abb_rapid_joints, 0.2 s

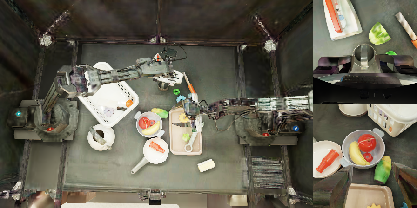R joints -6 -15 53 -59 -11 49, 3 -69 160, -7 84 -54, 99 12 6, 52. L joints 18 37 -21 9 68 -61, 193 -32 70, 18 -5 -98, -25 -97 0, 39. Camera -167 11 1013, 25 -1 -97, 2 -100 1
T_ROB_R: MoveAbsJ [-6.1,-15.3,52.8,-58.7,-10.6,49.1], vmax, fine, tool0;
T_ROB_R: g_MoveTo 52.2;
T_ROB_L: MoveAbsJ [17.8,36.5,-20.8,9.2,67.8,-60.8], vmax, fine, tool0;
T_ROB_L: g_MoveTo 38.7;

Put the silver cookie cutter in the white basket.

T_ROB_L: MoveAbsJ [17.8,37.1,-20.3,9.0,67.5,-60.3], vmax, fine, tool0;
T_ROB_L: g_MoveTo 0.0;
